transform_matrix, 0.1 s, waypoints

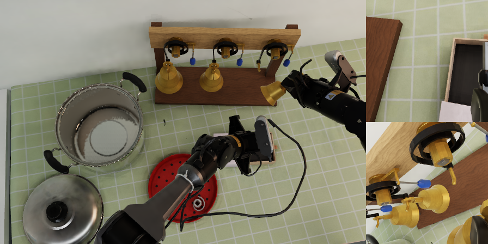R 413 -225 240, 68 30 -67, -40 -62 -68, 11. L 332 -143 89, 24 -57 -79, -96 -5 -26, 6. Camera 95 74 987, 33 -5 -94, -15 -99 0
right matrix: 0.616 -0.399 0.679 0.413 -0.727 -0.619 0.296 -0.225 0.302 -0.677 -0.671 0.240; gripper: 0.011
left matrix: -0.109 -0.964 0.244 0.332 -0.822 -0.051 -0.567 -0.143 0.559 -0.262 -0.787 0.089; gripper: 0.006

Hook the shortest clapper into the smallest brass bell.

right matrix: 0.615 -0.403 0.677 0.412 -0.729 -0.618 0.294 -0.225 0.300 -0.675 -0.674 0.242; gripper: 0.000
left matrix: -0.140 -0.834 0.534 0.358 -0.731 -0.277 -0.624 -0.124 0.668 -0.478 -0.570 0.115; gripper: 0.000
